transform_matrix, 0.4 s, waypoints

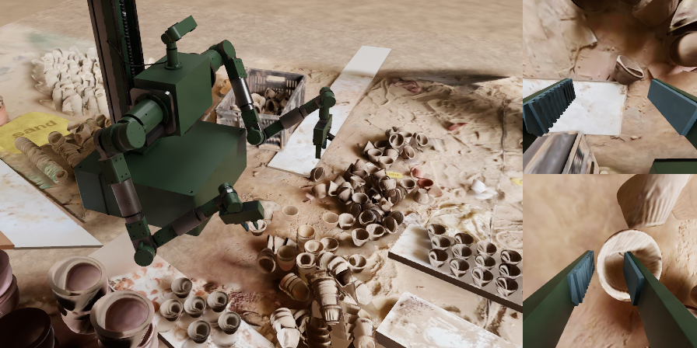R 329 -95 32, 16 43 -89, 93 22 28, 34. L 475 395 128, 0 0 -100, -2 -100 0, 86. Camera 873 -1470 1294, -28 78 -56, 94 34 0
right matrix: -0.316 0.935 0.164 0.329 0.877 0.221 0.426 -0.095 0.362 0.278 -0.890 0.032; gripper: 0.034
left matrix: 1.000 -0.024 0.000 0.475 -0.024 -1.000 -0.001 0.395 0.000 0.001 -1.000 0.128; gripper: 0.086

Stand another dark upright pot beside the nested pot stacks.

right matrix: -0.315 0.935 0.164 0.328 0.876 0.220 0.428 -0.097 0.364 0.278 -0.889 0.056
left matrix: 1.000 -0.024 0.000 0.474 -0.024 -1.000 -0.001 0.393 0.000 0.001 -1.000 0.127
